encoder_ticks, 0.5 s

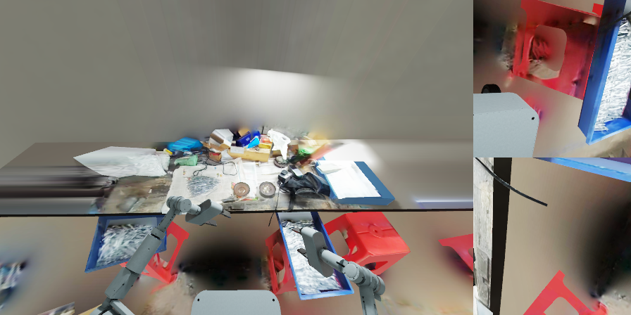R joints 94 -101 -72 -103 17 59 47, 429 -297 147, 55 15 -82, -79 -22 -57, 88. L joints -111 -101 114 -88 -19 75 -37, 529 77 147, 14 -56 -82, 21 -79 57, 88. Base. Camera 168 0 970, 70 0 -71, 0 -100 0
3113,904,1230,881,2243,2719,2588,88,780,899,3348,1044,1828,2901,1627,88,0,0,2048

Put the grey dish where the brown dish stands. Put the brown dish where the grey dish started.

3113,904,1230,881,2243,2719,2588,88,780,899,3348,1044,1828,2901,1627,88,25,0,2048
